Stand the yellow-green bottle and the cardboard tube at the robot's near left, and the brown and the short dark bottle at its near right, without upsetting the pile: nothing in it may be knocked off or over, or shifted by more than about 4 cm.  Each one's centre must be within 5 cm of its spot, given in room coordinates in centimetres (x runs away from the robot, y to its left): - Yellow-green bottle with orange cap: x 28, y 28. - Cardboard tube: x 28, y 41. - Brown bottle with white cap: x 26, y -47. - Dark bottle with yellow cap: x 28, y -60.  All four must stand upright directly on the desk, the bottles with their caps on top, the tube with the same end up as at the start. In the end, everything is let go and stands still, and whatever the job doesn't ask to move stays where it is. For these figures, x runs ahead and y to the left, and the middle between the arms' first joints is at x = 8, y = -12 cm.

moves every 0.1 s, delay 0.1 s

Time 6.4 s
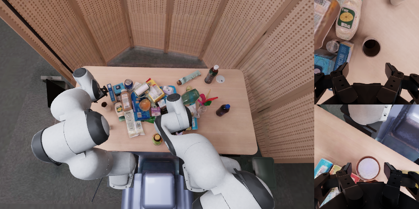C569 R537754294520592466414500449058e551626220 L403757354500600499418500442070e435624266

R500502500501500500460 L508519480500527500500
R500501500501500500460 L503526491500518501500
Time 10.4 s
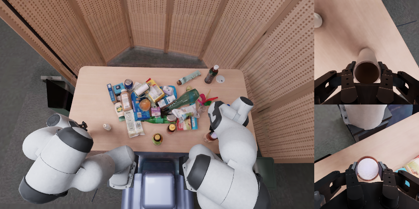C569 R593754290481592466412500548039e548624233 L373772297500600500442500418042e429622248

R500492501500500500528 L500491500500500500528
R500483500500500500520 L501482500500500500521
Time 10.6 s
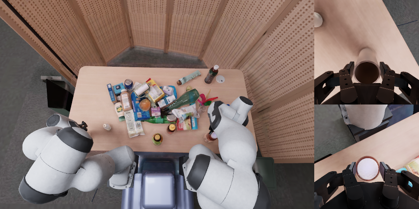C569 R593754290482592466412500548050e548624232 L373771297500600500442500418053e430622247

R503468506500500500512 L502463500499505499512
R506459512 L503452499499510499500
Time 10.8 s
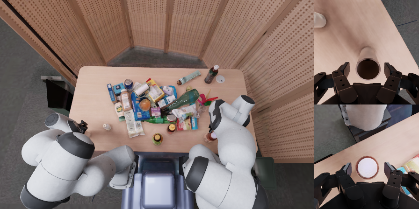C569 R593749290482592466412500548065e546625230 L373766297500600500441500420068e433622241

R507467514 L516445502498516498487
R506481511 L530446504498522498487
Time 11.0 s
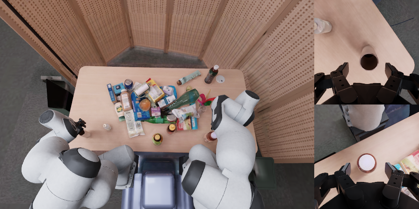C569 R595740294482592467412500548066e544626228 L375756298501600500433500426070e439624229

R503496504 L547457508497524498488
L553466509497524499500
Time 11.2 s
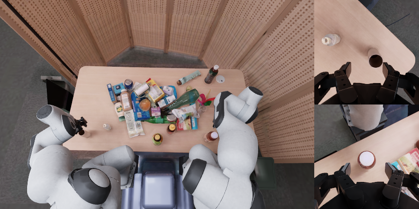C569 R596738295482592466412500548067e545626229 L380747298502600498424501435060e445626219

L560479508497523499500
L562483508497523498500
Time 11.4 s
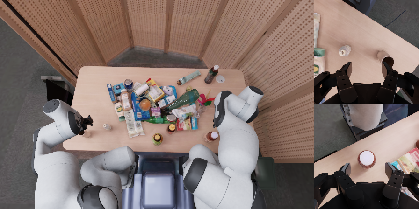C569 R596737296481592466412500548067e545625230 L391740300502600495413500451057e448631209

L564489505497524499500
L564492505497523499500
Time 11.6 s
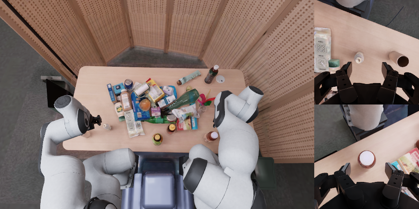C569 R596737296481592466412500548067e545625230 L408735302503600492404500473057e447637200

L564497502497523500500
L563499500497523500500
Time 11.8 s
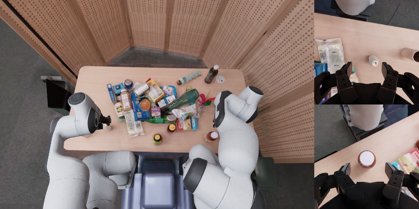C569 R596737295482592466412500548067e545625229 L422734303501599490400500491057e443640195

L564499498497523501500e463504499
L564499496497524501500e462498508
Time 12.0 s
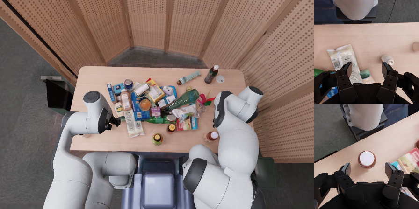C569 R596737295482592466412500548067e545625229 L432734302500599488400500505057e438642194

L564499494497523501500
L563500493497522501500
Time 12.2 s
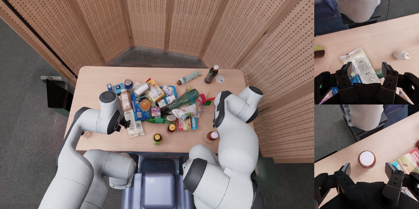C569 R596737295482592466412500548067e545625229 L449734301496599486404500528057e428641196

L563500492496523502500
L564499491497524502500
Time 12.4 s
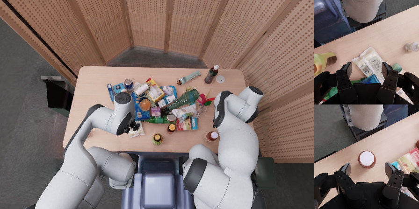C569 R596737295482592466412500548067e545625229 L463734298492598484411500545057e423638202

L563499488497523502500
L562499486498523502500
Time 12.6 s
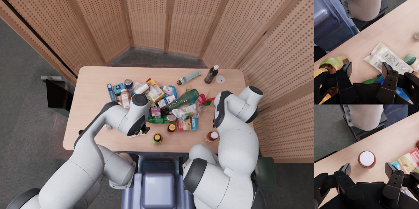C569 R596737295482592466412500548067e545625229 L476734296488598484421500561057e421633210

L557500485498522502500
L554500485498520502500
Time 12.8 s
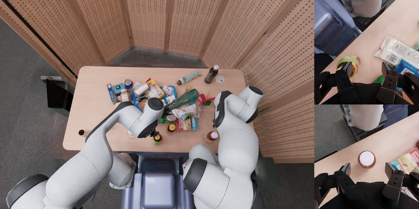C569 R596737295482592466412500548067e545625229 L489734292484598485433500574057e423629218

L536500490499511502500
L523500494500504501500
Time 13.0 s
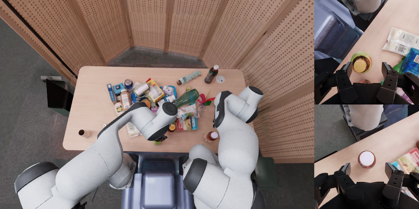C569 R596737295482592466412500548067e545625229 L499734288480597486444500583057e427626224

L508500499
L502500499
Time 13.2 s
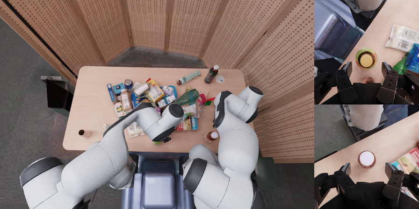C569 R596737295482592466412500548067e545625229 L503734287480597487445500584057e429625226

L500501501
hold
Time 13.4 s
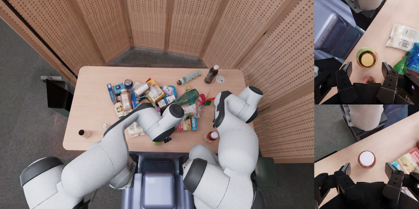C569 R596737295482592466412500548067e545625229 L503734287480597487446500584057e429625227

L498511499
L495521498
L494527497
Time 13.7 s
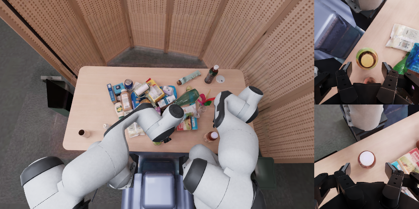C569 R596737295482592466412500548067e545625229 L502736287480597487445500584057e430625227

L496525497
L498517498500500500460
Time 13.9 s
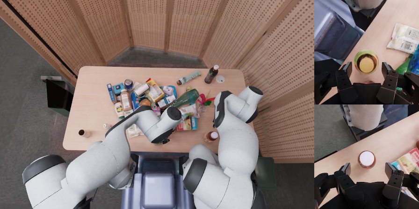C569 R596737295482592466412500548067e545625229 L501742286480597487445500584057e431624228

L498512499500500500460
L500505500500500500460
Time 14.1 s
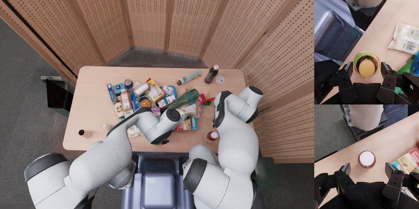C569 R596737295482592466412500548067e545625229 L500745286480597487445500584049e432624229

L500502500500500500460
L501501500500500500465
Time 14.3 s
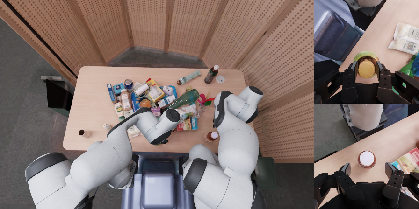C569 R596737295482592466412500548067e545625229 L500746286480597487445500584032e432624229

L500502500500500500471
L500493500500500500471
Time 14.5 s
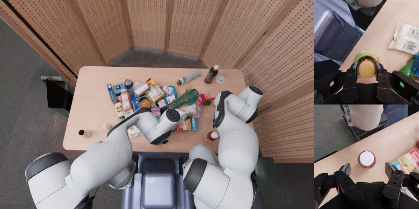C569 R596737295482592466412500548067e545625229 L500746286480597487445500584029e432624229

L500485500500500500471
L500468500
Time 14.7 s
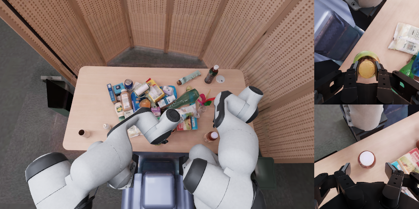C569 R596737295482592466412500548067e545625229 L500745286479597487445500584029e432624229

L500457501
L499464500
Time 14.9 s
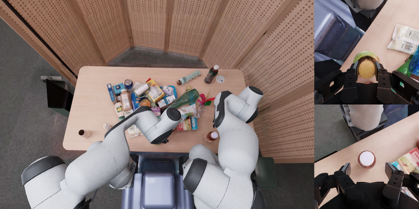C569 R596737295482592466412500548067e545625229 L501738286480597487445500584029e429625226

L499477501
L499491501
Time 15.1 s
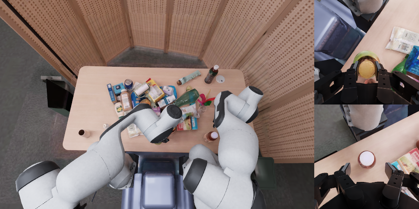C569 R596737295482592466412500548067e545625229 L501732286480597487445500584029e426626224

L499495502
L498497501
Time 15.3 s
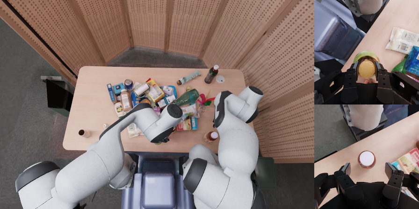C569 R596737295482592466412500548067e545625229 L501731286480597486445500584029e426626224

L498497501
L499497501
L499496501
L499497500
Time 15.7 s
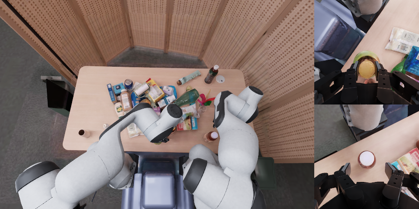C569 R596737295482592466412500548067e545625229 L501731286480597486445500584029e426626223

hold
hold
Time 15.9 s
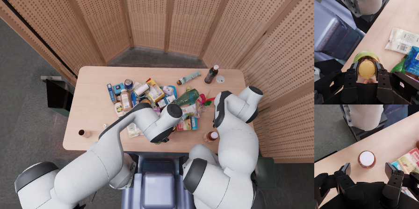C569 R596737295482592466412500548067e545625229 L500730286480597487445500584029e426627223

hold
R491500501500497500500 L494490504500494500490
R482500502501495500500 L489480507500489500490
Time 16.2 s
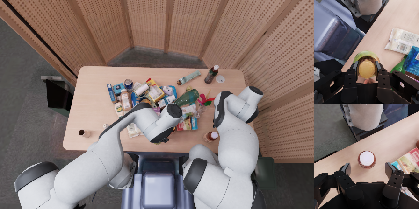C569 R596737295482592466412500547067e545626229 L500730286480597486444500583029e425627223

R467501504503489499500 L467483516500482500490
R460501505504484498500 L451494521500476500490
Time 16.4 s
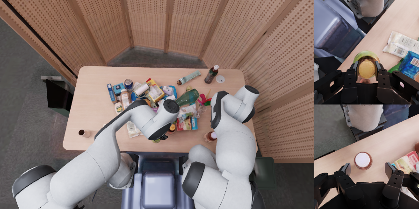C569 R591737296484593466409500542067e544627226 L496725288481597484435500576029e424628220

R453502506505481498500 L438504521500474500490
R452502507505480499500 L439502516500475500490
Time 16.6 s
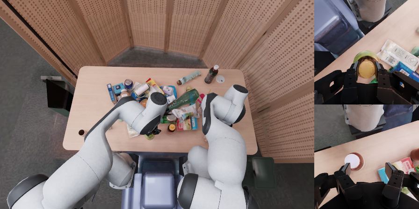C569 R582737297490594467404500529067e541629219 L484725294485597481421500562029e423631215

R452503507505480500500 L440498508500475500490
R451504508505480500500 L438499505500474499490
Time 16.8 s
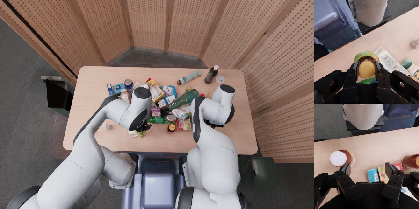C569 R574738299495595468402500517067e541631214 L475725296488597479413500550029e423633210

R451506507506480500500 L437501501501474500490
R452506507506480501500 L438501498501474500490
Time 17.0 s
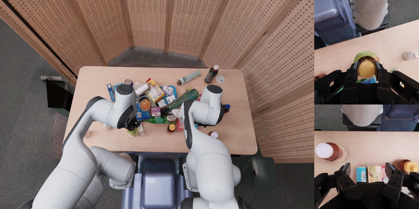C569 R561738301501596473400500498067e543633208 L458725298494597476403500526029e425637202

R452508507505480501500 L439500494500475500490
R452509508504480501500 L438500493500474500490
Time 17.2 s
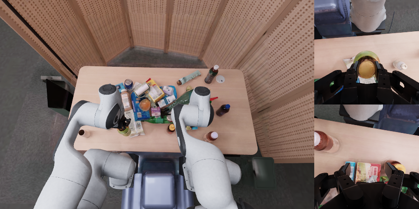C569 R551740302504597477402500482067e546634205 L445725297499597476400500506029e429641196

R452513508504480502500 L438500491500474500490
R453515508505480503500 L439500490500475500490e519499500
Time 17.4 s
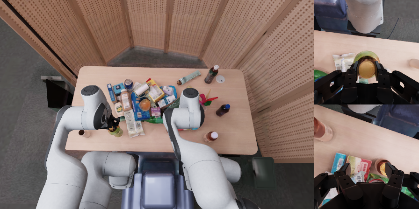C569 R541741304507598481406501467067e548633206 L431725296504597476401500485029e435642193

R464518506504483503500 L439504490500475500490e514493508
R472520504503487502500 L440508492499474500490
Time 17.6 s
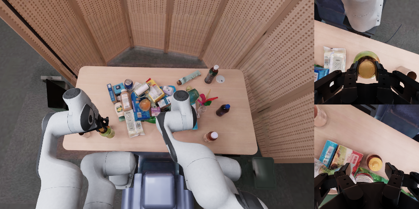C569 R531745306508599486412500453067e550631209 L418725293508597478406500466029e440642193

R486518504501494501500 L458528496500476500490
R493515502 L474543499500478500490
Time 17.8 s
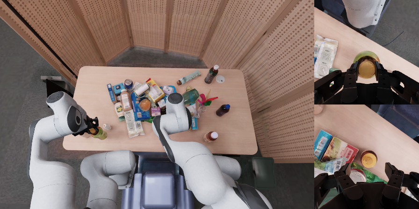C569 R527748307508599489416500446067e551629212 L406728292513597479415500448029e442639197

R498508501 L494543502500485500490
R499503501 L497530502500492500490
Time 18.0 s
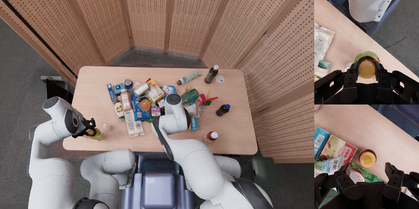C569 R526751307508599488416500446067e550628215 L402737291516597481423500436029e443635202

L498514503500497501490
L499512501
